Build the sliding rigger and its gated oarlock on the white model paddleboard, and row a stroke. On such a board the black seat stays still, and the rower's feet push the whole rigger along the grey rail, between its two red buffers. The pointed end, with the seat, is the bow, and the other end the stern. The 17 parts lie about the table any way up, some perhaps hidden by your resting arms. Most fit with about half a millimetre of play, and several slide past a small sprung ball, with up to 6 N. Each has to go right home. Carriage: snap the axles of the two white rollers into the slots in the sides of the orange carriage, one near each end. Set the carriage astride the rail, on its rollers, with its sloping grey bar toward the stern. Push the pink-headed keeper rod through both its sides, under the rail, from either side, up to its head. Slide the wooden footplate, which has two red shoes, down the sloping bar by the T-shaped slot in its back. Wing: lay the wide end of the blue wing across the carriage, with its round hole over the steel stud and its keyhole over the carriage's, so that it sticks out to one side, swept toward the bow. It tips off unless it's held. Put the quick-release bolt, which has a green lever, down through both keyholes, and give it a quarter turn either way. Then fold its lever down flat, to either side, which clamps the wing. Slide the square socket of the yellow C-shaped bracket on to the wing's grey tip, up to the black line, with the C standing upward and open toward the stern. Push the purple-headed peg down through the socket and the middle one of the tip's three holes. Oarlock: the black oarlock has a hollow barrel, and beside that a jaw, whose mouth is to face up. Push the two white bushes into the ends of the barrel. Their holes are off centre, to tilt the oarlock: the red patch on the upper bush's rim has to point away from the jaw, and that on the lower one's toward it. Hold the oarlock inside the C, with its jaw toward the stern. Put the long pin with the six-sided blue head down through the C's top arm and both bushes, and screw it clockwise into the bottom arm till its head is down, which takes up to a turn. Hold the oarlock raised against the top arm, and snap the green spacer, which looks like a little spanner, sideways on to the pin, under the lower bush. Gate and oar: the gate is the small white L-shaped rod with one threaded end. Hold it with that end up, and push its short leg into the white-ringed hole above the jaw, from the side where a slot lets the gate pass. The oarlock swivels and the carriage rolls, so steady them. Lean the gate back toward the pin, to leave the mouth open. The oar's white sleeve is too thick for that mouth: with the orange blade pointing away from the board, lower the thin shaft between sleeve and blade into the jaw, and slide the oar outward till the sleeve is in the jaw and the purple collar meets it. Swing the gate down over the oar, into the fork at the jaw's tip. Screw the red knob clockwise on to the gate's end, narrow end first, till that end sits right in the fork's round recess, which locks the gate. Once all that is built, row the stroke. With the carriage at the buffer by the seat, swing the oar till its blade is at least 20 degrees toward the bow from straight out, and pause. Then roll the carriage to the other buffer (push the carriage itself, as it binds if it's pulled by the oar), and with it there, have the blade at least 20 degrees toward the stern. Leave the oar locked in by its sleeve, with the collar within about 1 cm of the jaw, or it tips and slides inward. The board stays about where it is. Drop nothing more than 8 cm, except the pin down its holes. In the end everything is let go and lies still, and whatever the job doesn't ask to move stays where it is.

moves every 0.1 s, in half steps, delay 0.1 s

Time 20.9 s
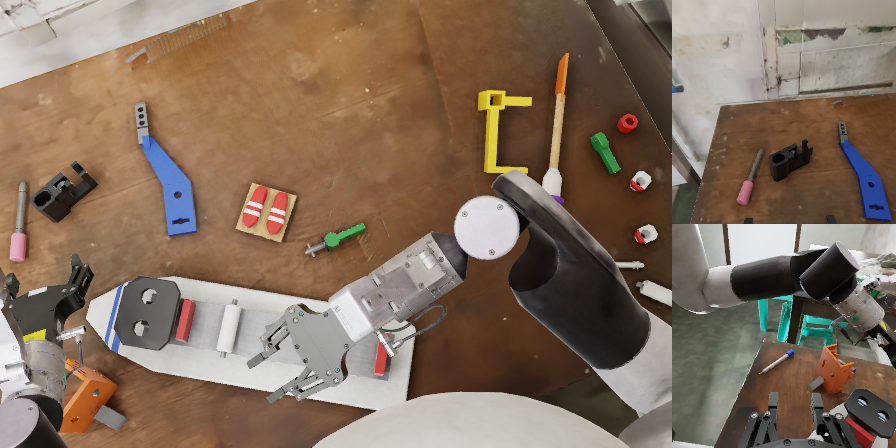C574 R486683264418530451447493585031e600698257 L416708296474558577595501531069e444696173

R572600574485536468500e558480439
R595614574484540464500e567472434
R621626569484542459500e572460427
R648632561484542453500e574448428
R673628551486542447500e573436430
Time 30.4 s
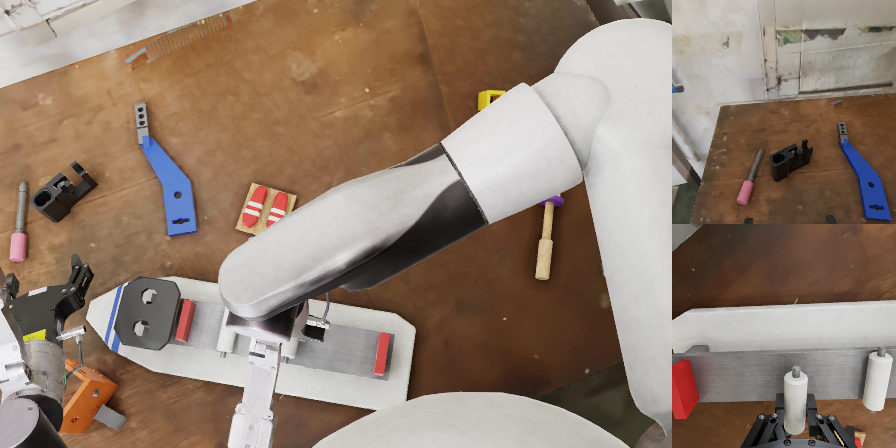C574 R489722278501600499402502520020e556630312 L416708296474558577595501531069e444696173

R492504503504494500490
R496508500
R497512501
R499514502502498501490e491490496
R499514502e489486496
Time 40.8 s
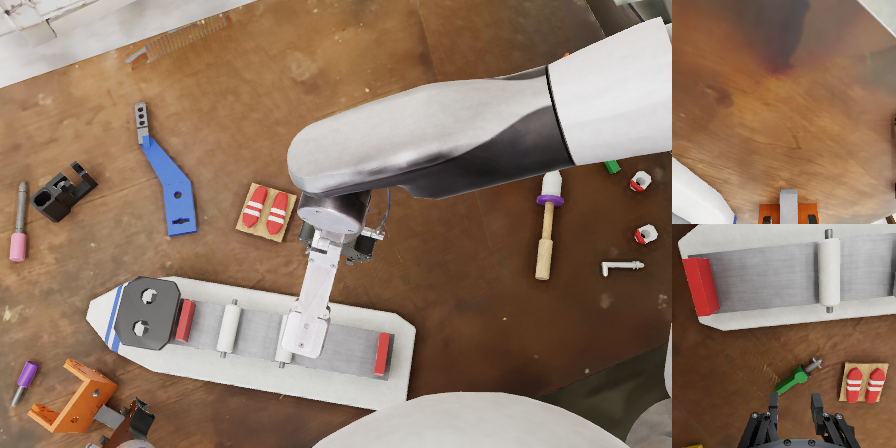C574 R503714303498600499404498527031e574611310 L434734251460587528446501416034e401633210

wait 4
L497510503
L491520507499502502500
L490524509
L490524509
L493518506e499520487
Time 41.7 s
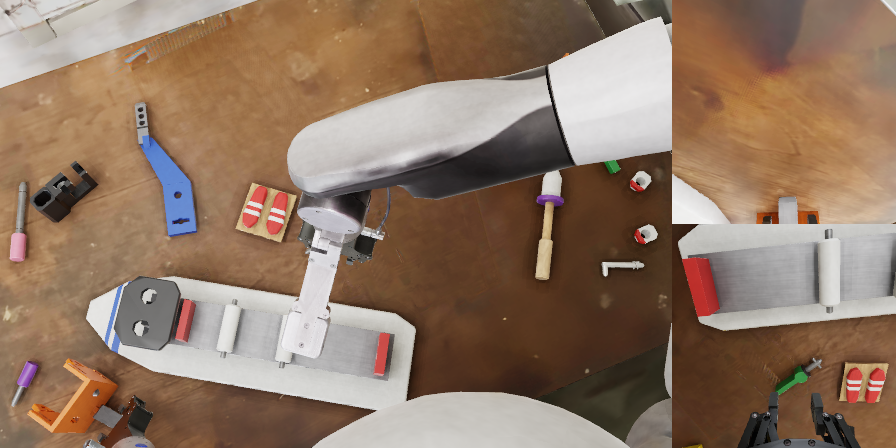C574 R503714303498600499404498527031e574611310 L432739252459587527445500417034e401635210

L494514504e498522484
L493514502
L493512506
L496508505
L499508504
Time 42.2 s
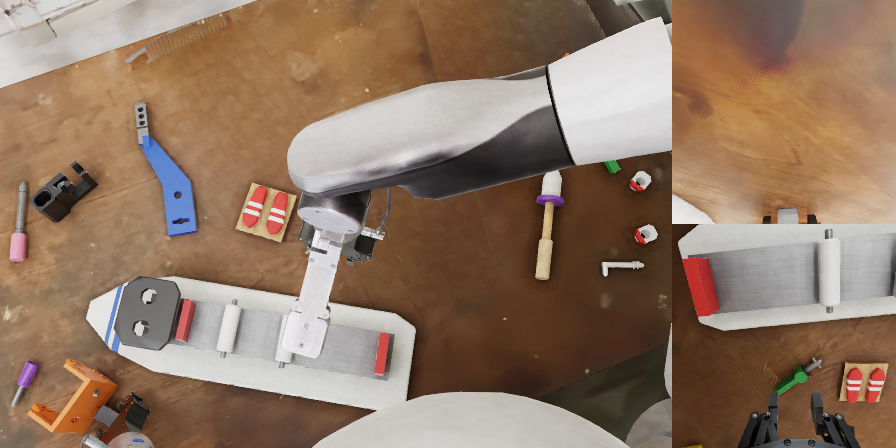C574 R503714303498600499404498527031e574611310 L430742253459587527445500417034e401638208

L498510506e500516489
L499508504e499516487
L498506499498498499488
L499504502500498500488
L499502504500500500470
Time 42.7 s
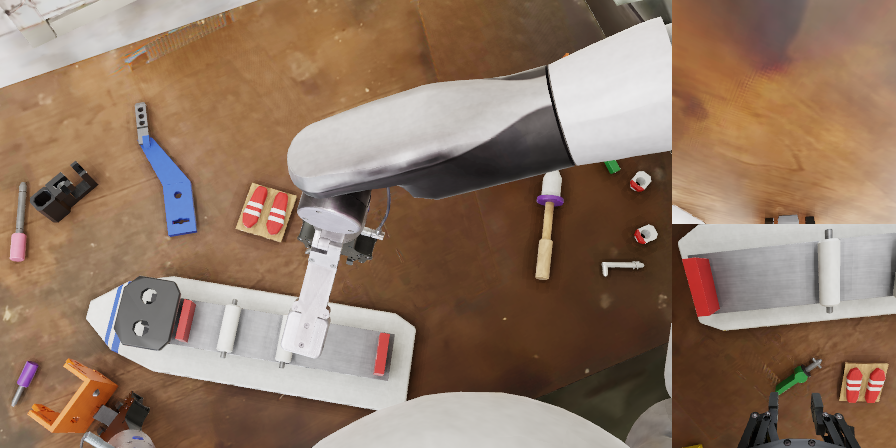C574 R503714303498600499404498527031e574611310 L430744254459587527445500416027e400640207

L501500503500500500476
L501500503500500500481
L499500502500500500481e498506493
L499500502500500500481e499506491
hold
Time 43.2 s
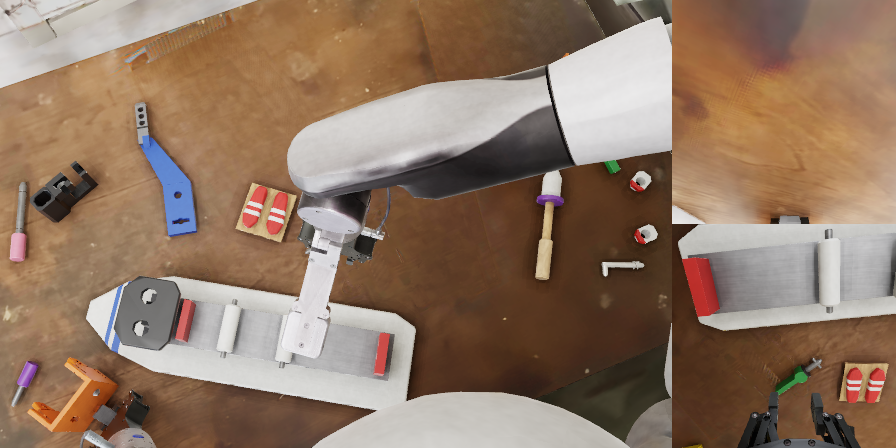C574 R503714303498600499404498527031e575610310 L430744254459587527445500417020e400640206

hold
hold
R520496514499502502500 L500486500
R542492530499504502500 L500472500
R555488541501506503500 L504458506
R558486542499508504500 L505452509499500497490
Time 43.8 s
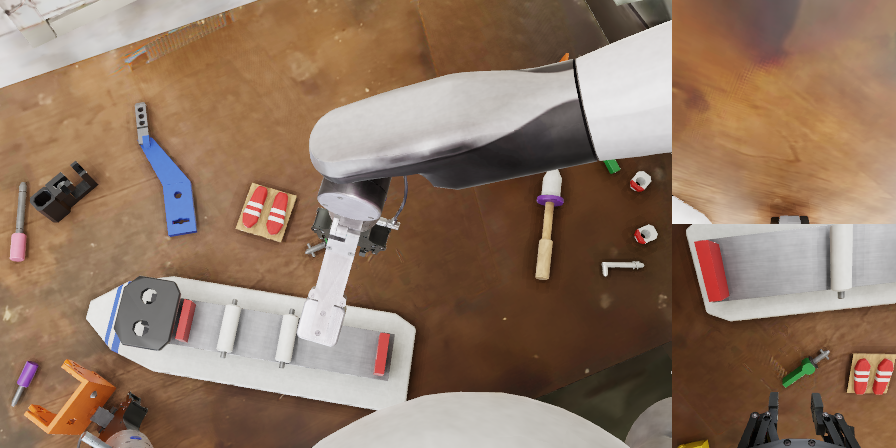C574 R510713308496600499404497528031e582610309 L430740253459587526445499416020e400639205

R549488534499508504500 L507458509
R540490531 L514448514493496495490
R539492526500504500500e549516491 L525438514483494493490
R535492525e544520492 L525436529490496494490e507448542
R518498509 L526436527490498494490
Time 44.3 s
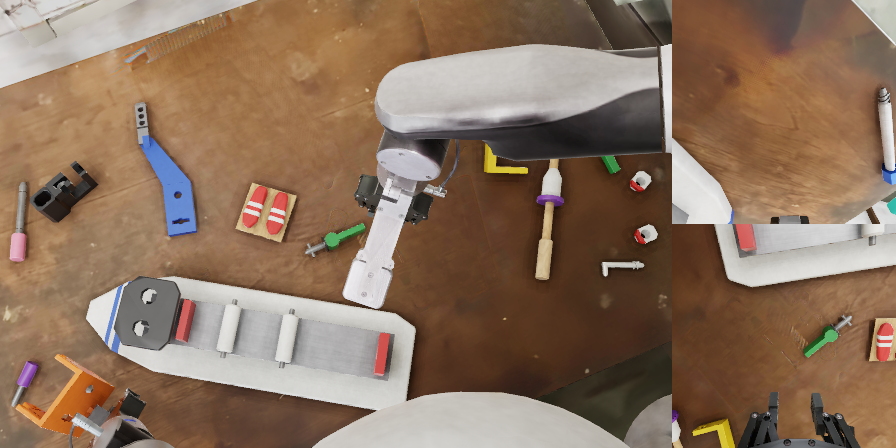C574 R520710315495600499405496531031e594611307 L434729253463592514449492415020e400632206

R504500501 L526432526487498495490
L528428528485496494490e527416552
L527428530485496494490e532414545
L525428534486496492490
L527436530486494492490
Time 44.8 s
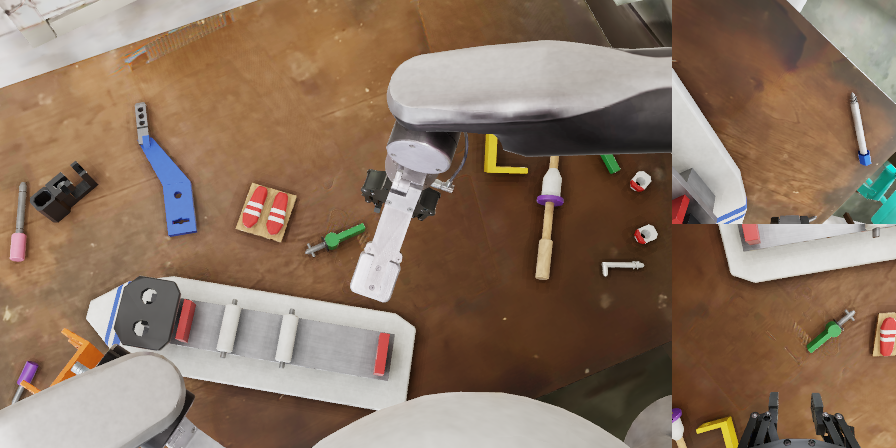C574 R521710316495600499405495532031e597612306 L443711257471596494452480415020e406613218

L532440528485492488490e537434525
L537440527483490483490e539434522
L520456525491494490490
L523460524492492488490
L542452519483488478490
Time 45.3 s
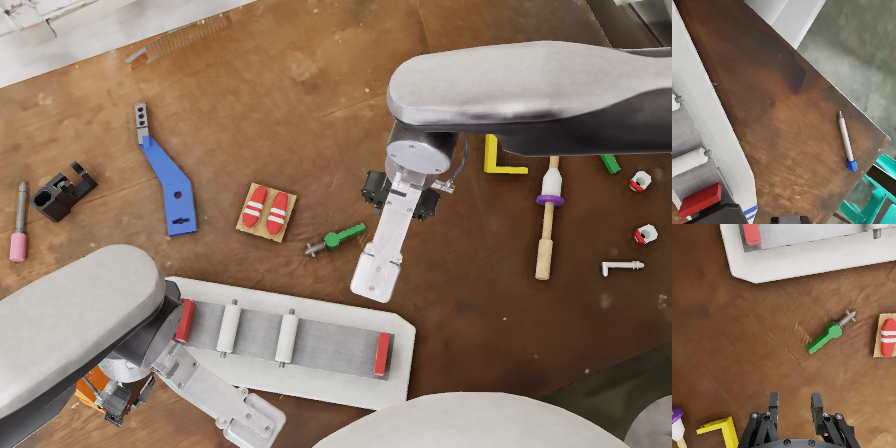C574 R521710316495600498405496532031e597612306 L450700260484597479455474414020e413601223

L542448530485486477490e544448519
L538450528485486477490
L537464527489486474490
L537476525491486473490
L539488520492484471490
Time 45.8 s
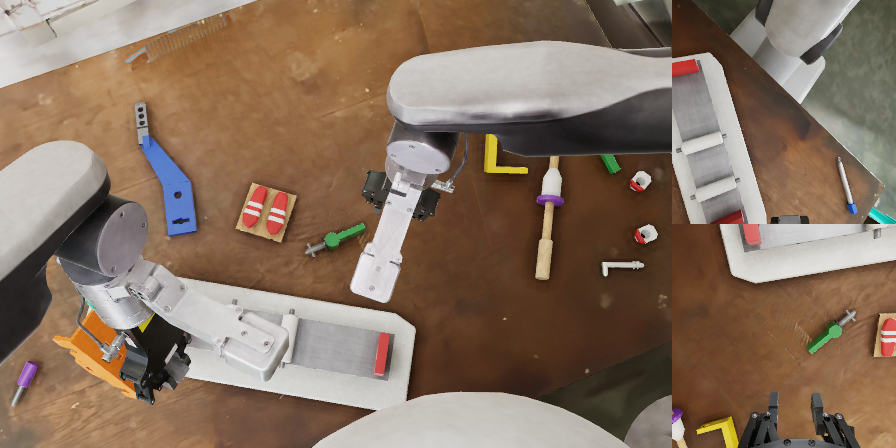C574 R521710316495600498405496532031e597612306 L464688266516592464460473413020e419595227

L539494520495484470490
L542494519495484468490
L544494519494484467490e489524506
L544502519496484466490e487528506
L538512519500484468490
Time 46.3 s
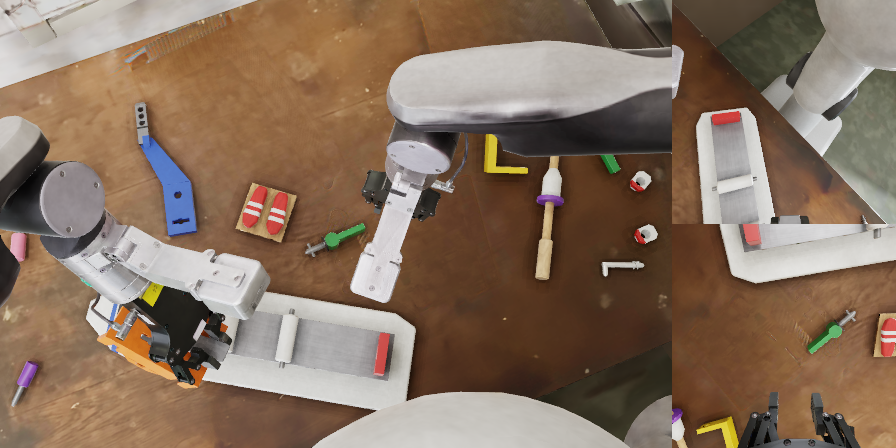C574 R521710316495600498405496532031e597612306 L475687271547581465466480408020e416601228

L539520515502484467490
L540524518504482467490
L539526515502482467490
L540528514505484465490
L535528514504484467490
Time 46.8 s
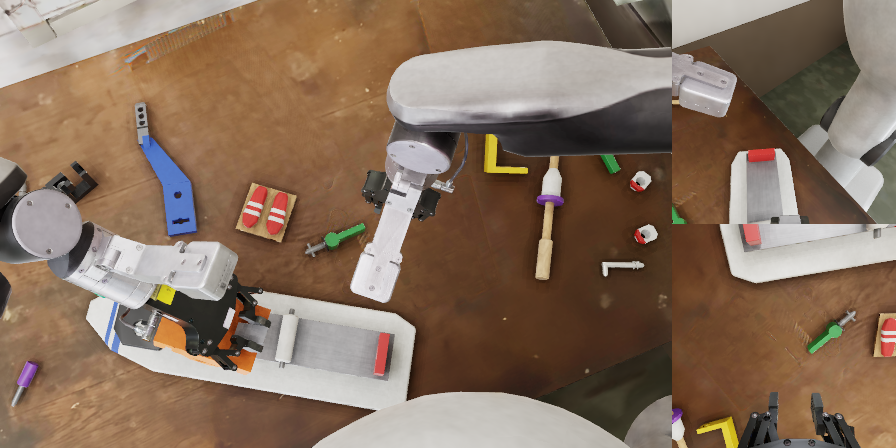C574 R521710316495600498405496532031e597612306 L486693276574563477476493403020e411613227

L530524510502486473490
L522518509503490482490
L515516506502494490490
L509516506500496494490
L506516502e497526501
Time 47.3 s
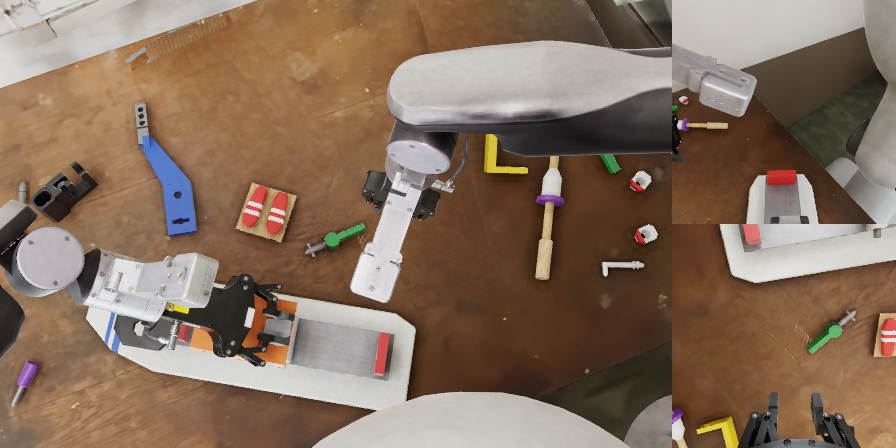C574 R521710316495600498405496532031e597612306 L490698277584552484483498402020e408622227

L506514502500500496490e497524501
L505510504
L504510501
L504510501
L502510501
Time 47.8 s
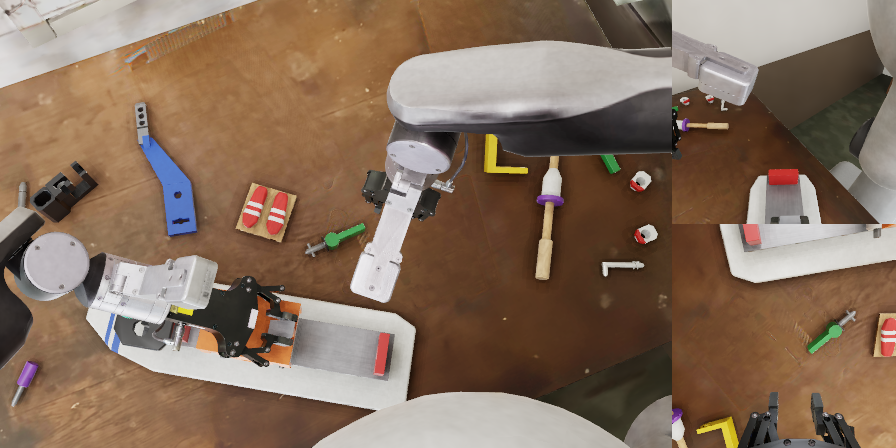C574 R521710316495600498405496532031e597612306 L491701278585550484483498402020e408626227

L502506501
hold
hold
hold
L502504505497498501490
L503506508493498502490
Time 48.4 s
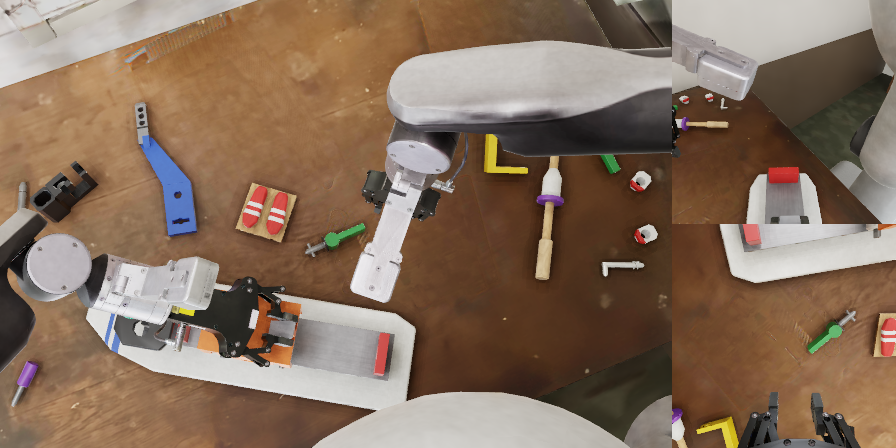C574 R521710316495600498405496532031e597612306 L491703278585550484483497401020e409627229

L505508509489500500490
L505508509488500502490
L505508510490500503490
L505508510491500501490
L505508510489500500490
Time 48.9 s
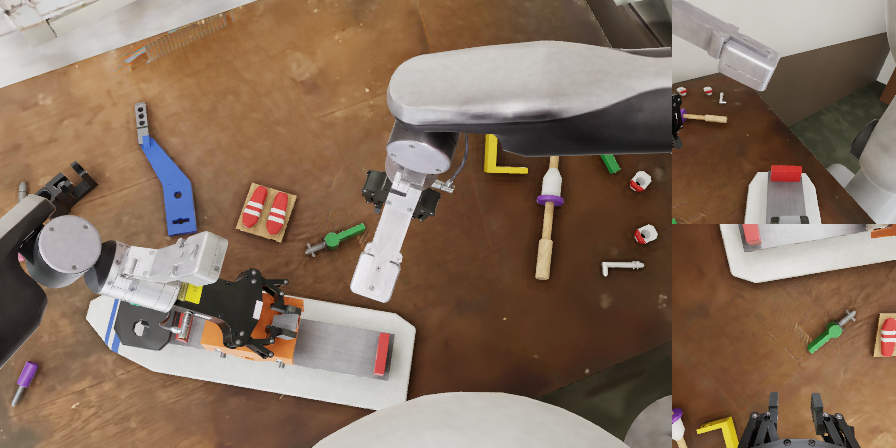C574 R521710316495600498405496532031e597612306 L492705280585549480484488402020e411628233

L503508508488500502490
L502506505
L502506501
L502506501
L502506501
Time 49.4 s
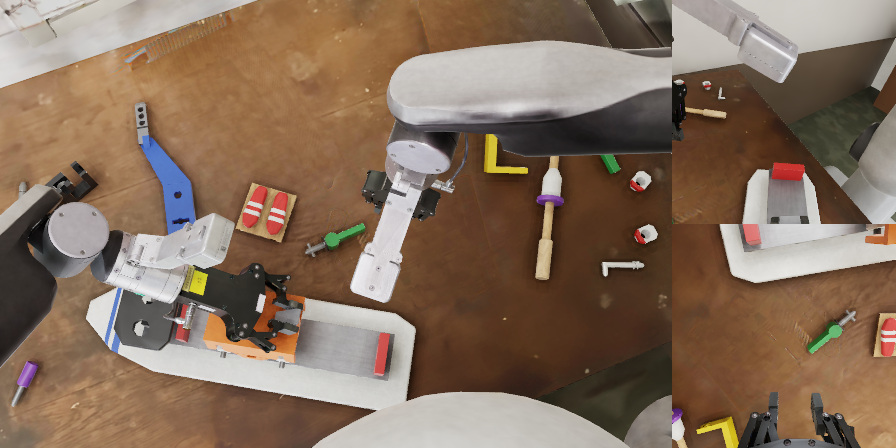C574 R521710316495600498405496532031e597612306 L492707282584549478484483403020e413630235

L501506498
L501506498
L500506500
L500506500
hold
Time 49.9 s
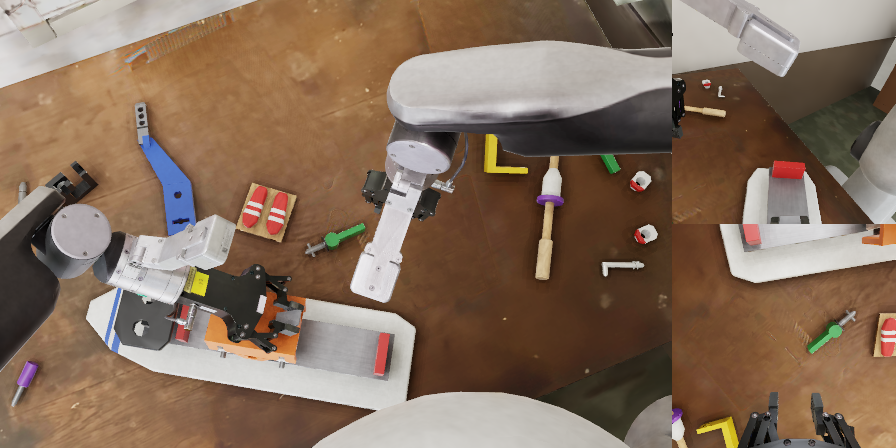C574 R521710316495600498405496532031e597612306 L492708281584549478484483403020e414631236

L501500496
L500500496
L498500493
L498498495
L498498495
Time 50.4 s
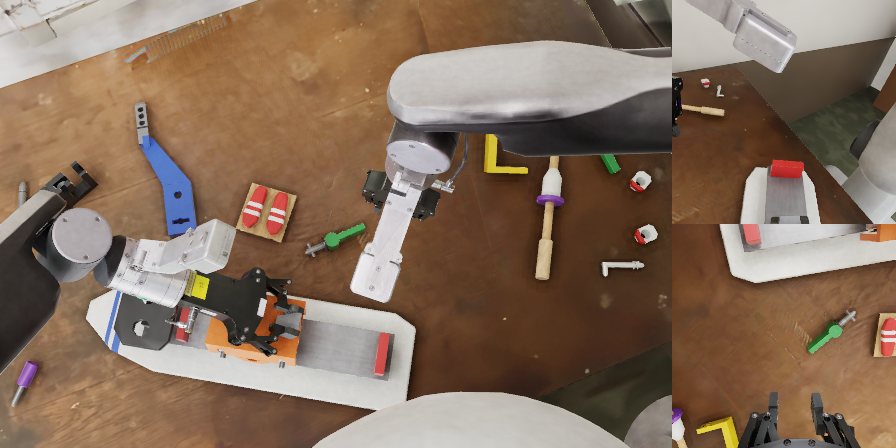C574 R521710316495600498405496532031e597612306 L492709281584549478484483403020e413631235

L498500493503500499490
L499500491505500498490
L499500491507500498490
L499500491506502500490
L497500490506502500490
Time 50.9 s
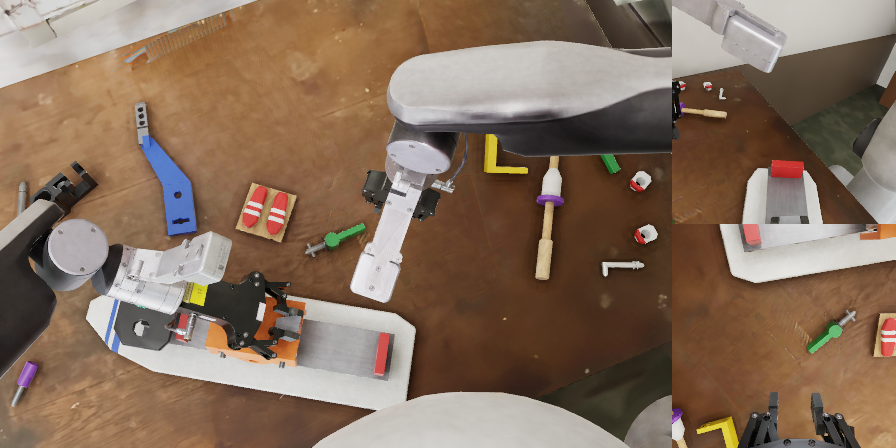C574 R521710316495600498405496532031e597612306 L492709280585549481484489402020e412631233

L497500490507500498490
L499500491505500498490
L499500491504502500490
L499502491506502500490
L499502491507500498490
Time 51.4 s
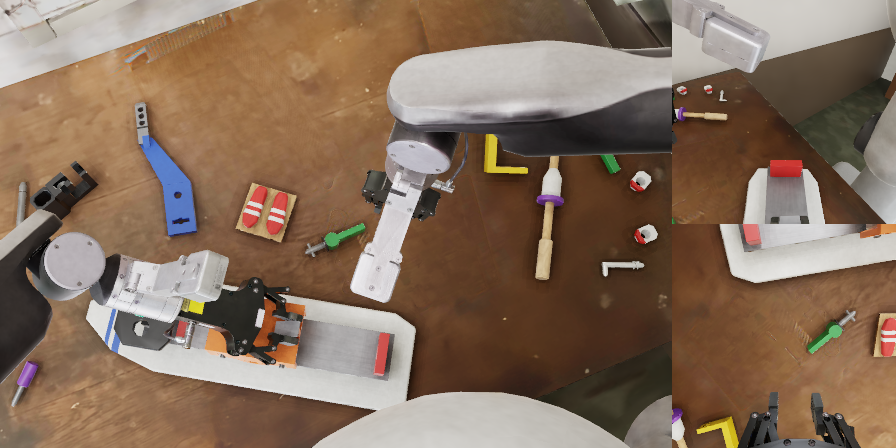C574 R521710316495600498405496532031e597612306 L492709278585549483484494401020e410630231

L497500492507500498490
L497500492507500498490
L500502496
hold
L500504500
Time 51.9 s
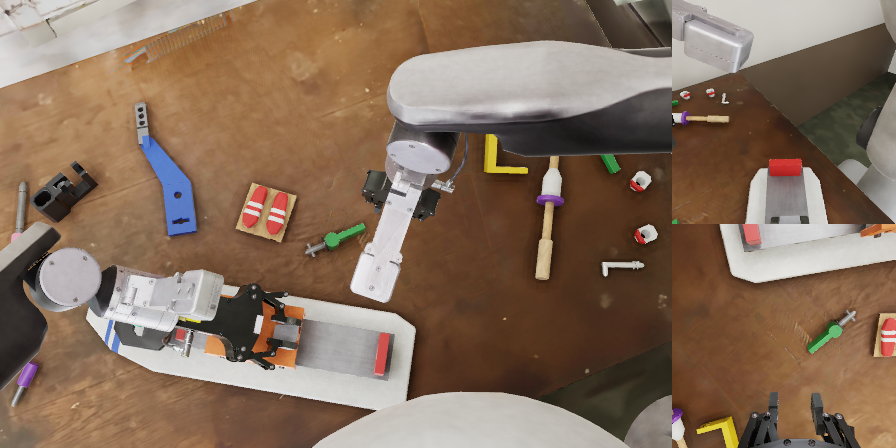C574 R521710316495600498405496532031e597612306 L492710277586549486484500401020e409630229

L502504501
hold
Le497510497
Le497510497
hold
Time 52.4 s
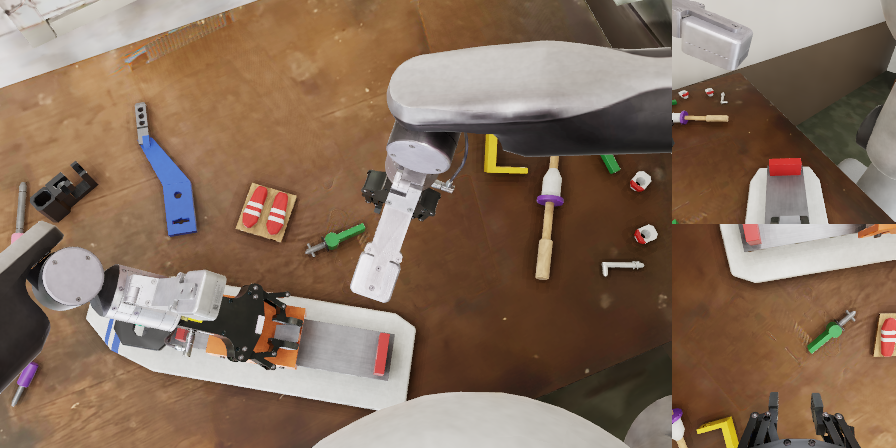C574 R521710316495600498405496532031e597612306 L492710277586549486484500401020e409631229

hold
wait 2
L498508499
L498514499
L500512500
L502512501
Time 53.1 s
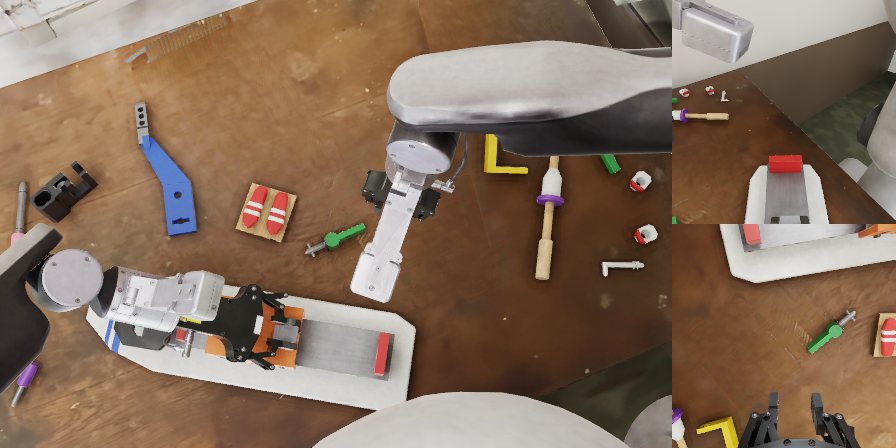C574 R521710316495600498405496532031e597612306 L491712278586549486484500401020e409633229

L502514501
L503514499
L503510499
L501510498
L501508498
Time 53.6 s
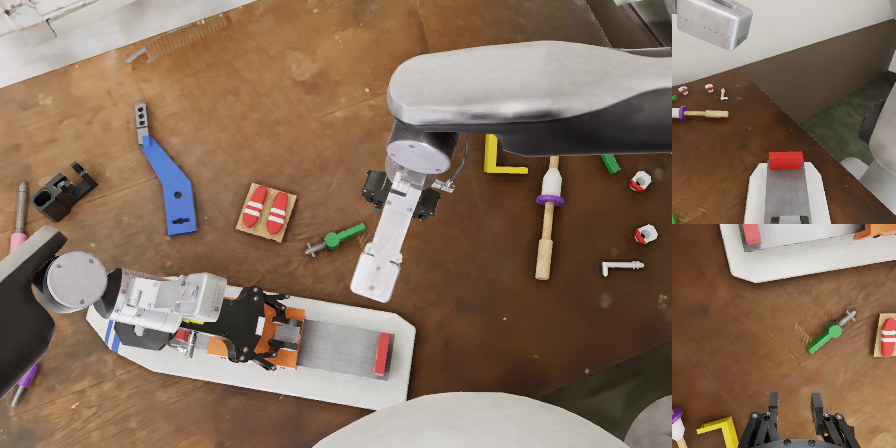C574 R521710316495600498405496532031e597612306 L492714278586549486484500401020e409634230

L500508500
L500504500
L503502499
hold
hold
hold
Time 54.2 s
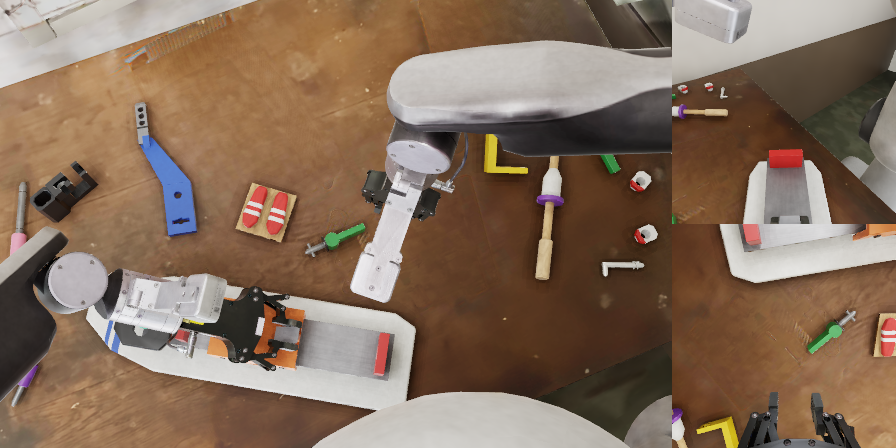C574 R521710316495600498405496532031e597612306 L492715278586549486484500401020e410635230

hold
hold
hold
hold
hold
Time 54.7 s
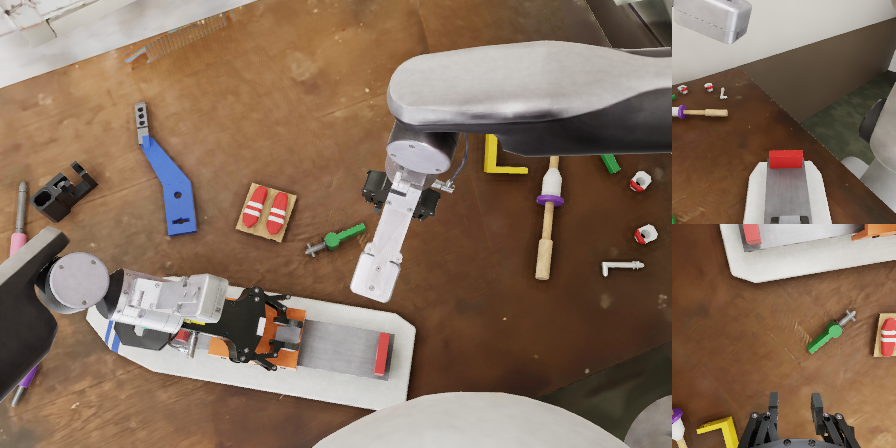C574 R521710316495600498405496532031e597612306 L492715278586549486484500401020e410635230

L498502499500500500514
L498502499500500500509
L500500500500500500507
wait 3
L488490504
L476482508
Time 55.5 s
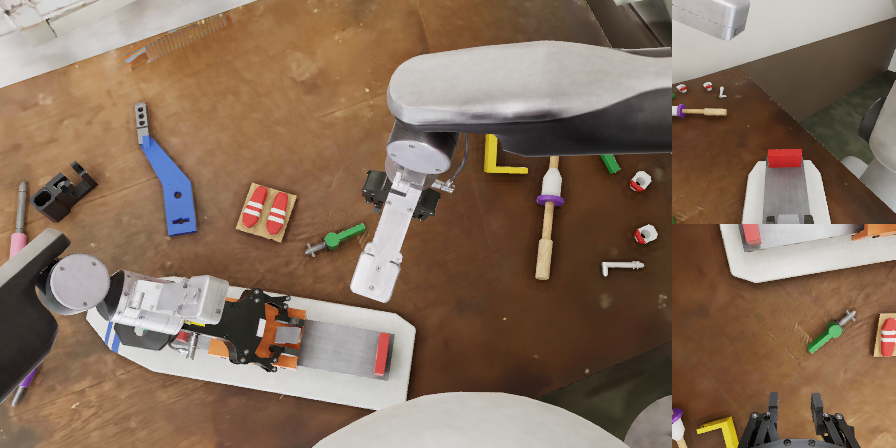C574 R521710316495600498405496532031e597612306 L491715277586549485483499401028e409634229

L460476514499496502500
L453472516499494504500
L443478520495484507500
L437484523492474510500
L436486520490470513500
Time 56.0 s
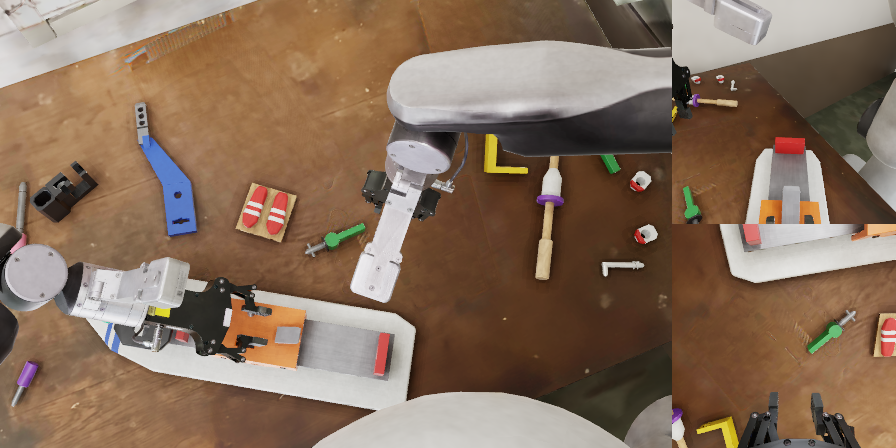C574 R521710316495600498405496532031e597612306 L481711280585552490492495400028e407631225

L435486522490468515500
L433484523489466513500
L433486523489466513500e481488450
L433486523490466515500e484492453
L437484524490466513500
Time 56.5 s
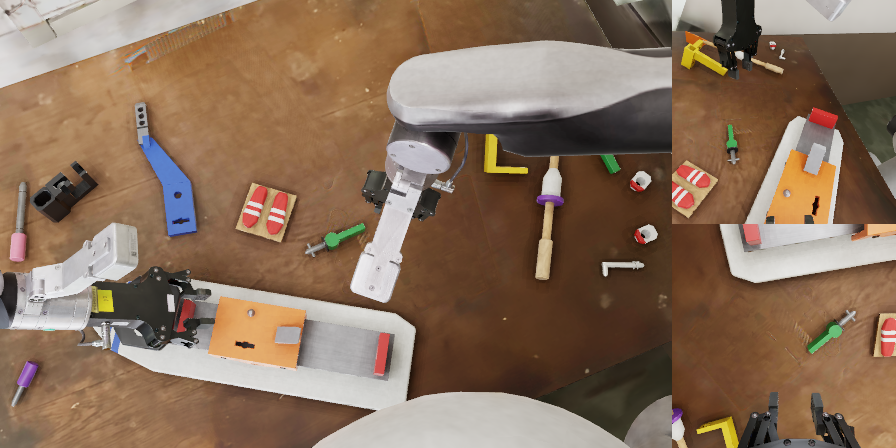C574 R521710316495600498405496532031e597612306 L462709286576564510526484405028e402625214

L437484523490468513500
L435486522489468513500
L435484522489466513500
L433486523490466513500e495496470
L434490521490468513500e494500476
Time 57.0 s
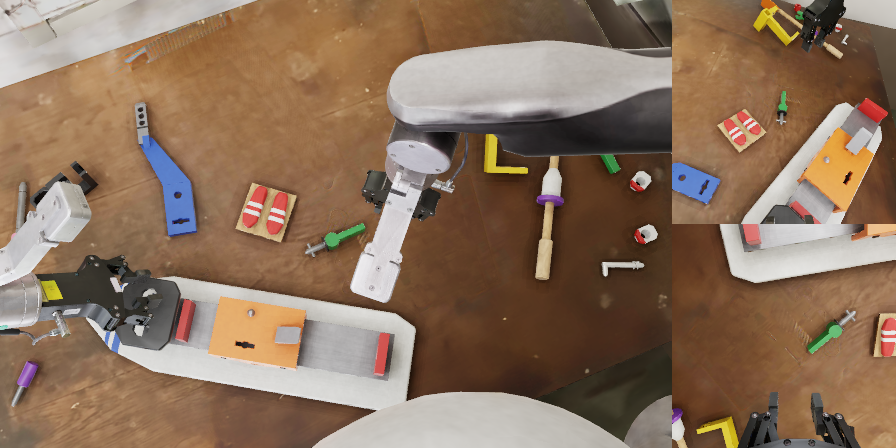C574 R521710316495600498405496532031e597612306 L447706291563574523553480418028e401621207

L435498522489468513500
L435512522489468513500
L437522523490468513500
L463516511494480509500
L466520510493482508500
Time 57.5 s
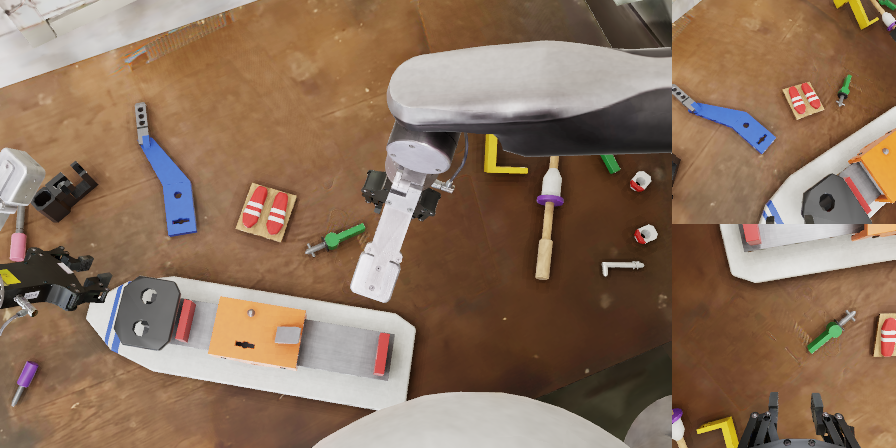C574 R521710316495600498405496532031e597612306 L431709296546583531576480438028e400621205

L449532514489474511500
L463524511493480508500
L463524511493480508500
L448530516489474511500
L463522511493482508500
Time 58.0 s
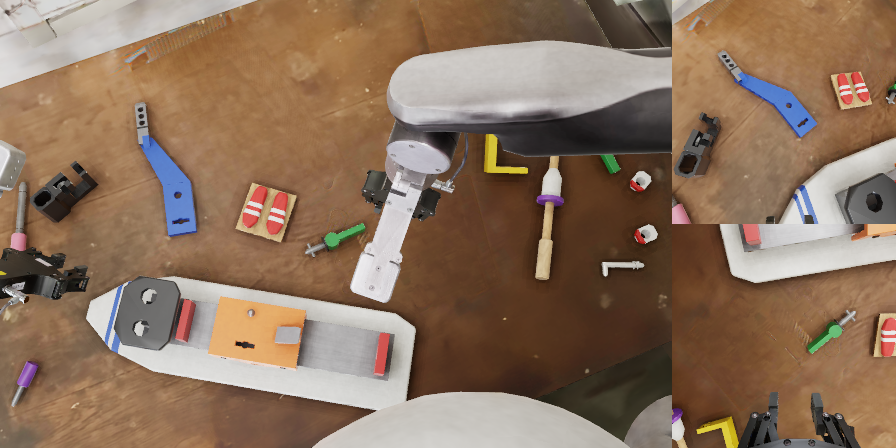C574 R521710316495600498405496532031e597612306 L418717300530590532590484459028e401623208

L465524512493480508500e501520513
L450532517490472509500e505526521
L467524513493482506500
L465524512493480508500
L451530515489472511500
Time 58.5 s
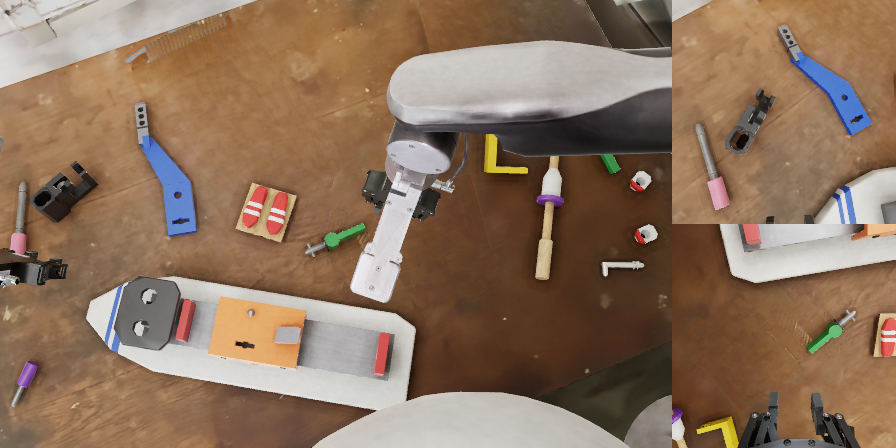C574 R521710316495600498405496532031e597612306 L409723303518594530596489476028e402627213

L463524511493482508500
L472520511493486506500
L466522510493482506500
L470520512493482506500
L476516508496486505500
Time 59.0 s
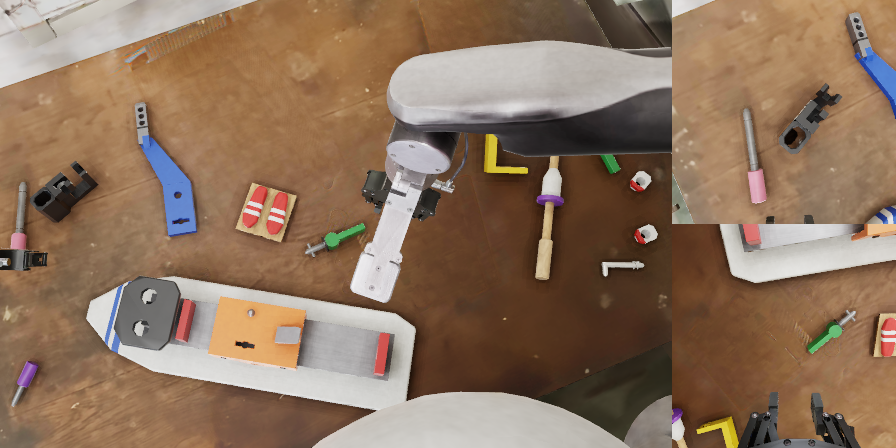C574 R521710316495600498405496532031e597612306 L398730306505597525600496497028e404631219

L489508506499494502500
L490508503497494501500
L490508505497492503500
L490508505497492503500
L490508505497494501500
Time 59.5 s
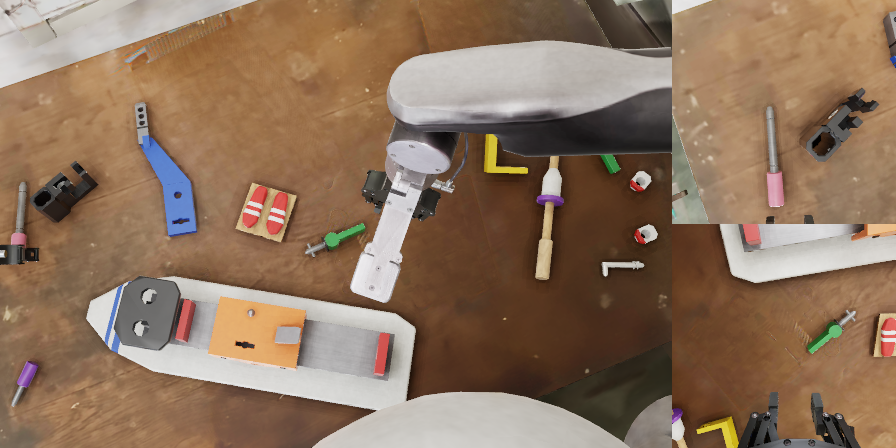C574 R521710316495600498405496532031e597612306 L394732307500597523600499503028e406632223

L488508504497494501500
L490508505497494501500e509494516
L491506505499494502500e509492516
L491498505
L497496503
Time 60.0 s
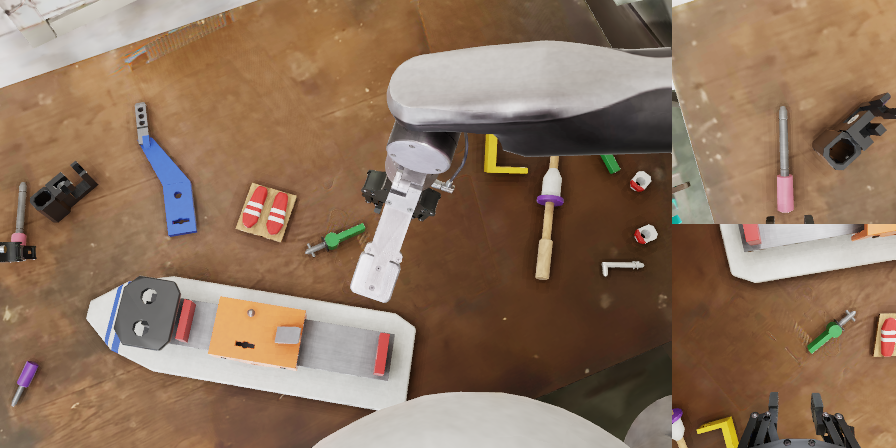C574 R521710316495600498405496532031e597612306 L392734307498598521600501508028e407633226

L499494504
L499494504
L499496502
hold
L499496502
L499496502
L499496502
L499496502
L499496502
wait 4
L501510503
L500520506
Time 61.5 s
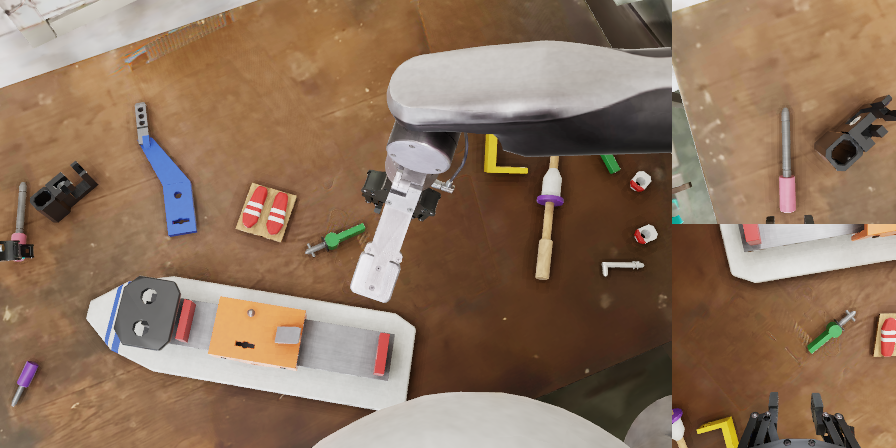C574 R521710316495600498405496532031e597612306 L392733308498598522600501508028e407633226

L500530504
L501532503
L502524501
L500520500
L499518502
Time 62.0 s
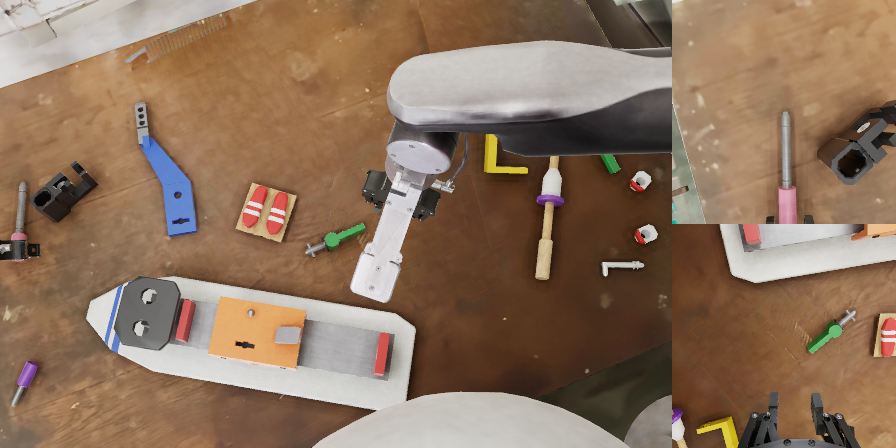C574 R521710316495600498405496532031e597612306 L392739309498597522600500508028e409636229

L499520502
L502516501
L500514500
L500516500
L500514500
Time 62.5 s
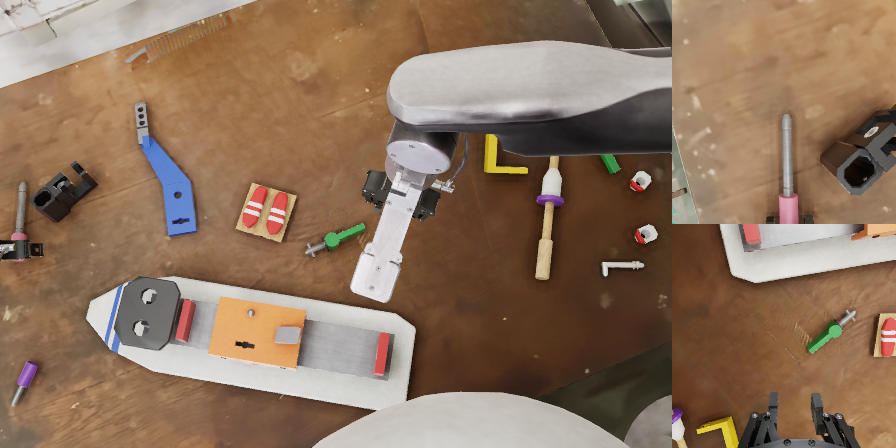C574 R521710316495600498405496532031e597612306 L391742310498597522600500508028e410638231

L501510498498502499492
L500508500498502499492
L500508500499500502475
L501506498499500502479
L503504497498500499484
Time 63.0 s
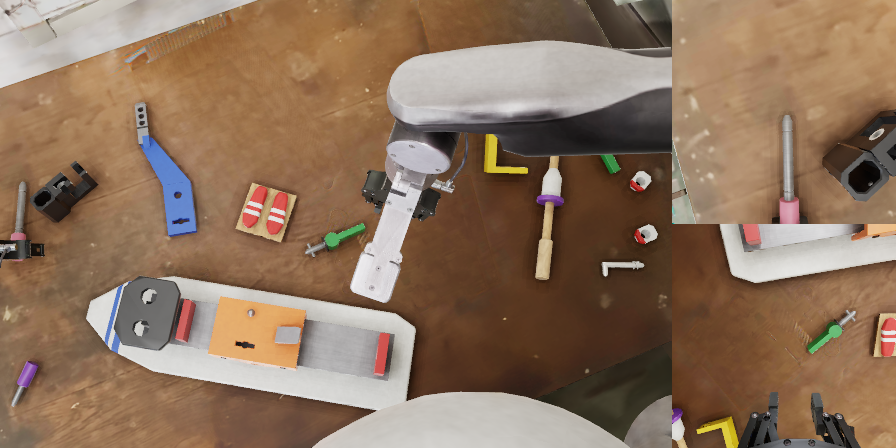C574 R521710316495600498405496532031e597612306 L391743311497598522600501508017e411639231

L503504497498500499484
L501504498500500500484
L501506498
L501504496
L501504496
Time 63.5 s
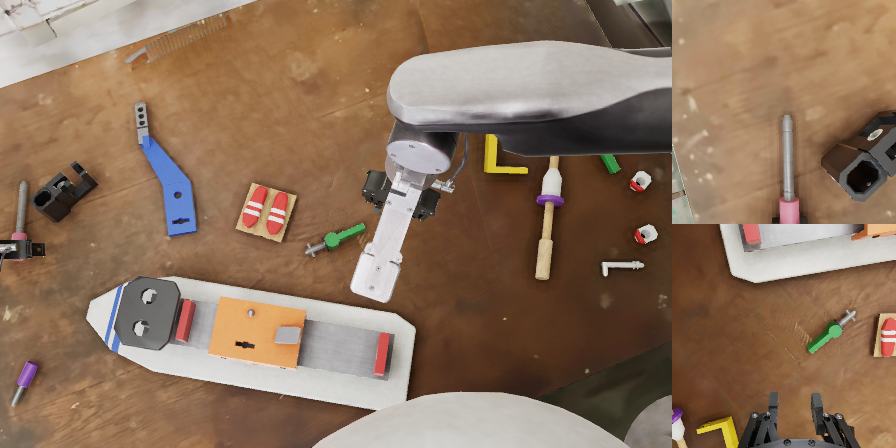C574 R521710316495600498405496532031e597612306 L391743311498597522600500507017e411639231

L501504496e504496506
L501504496e505496509
L500504496
L501504496
L501504498
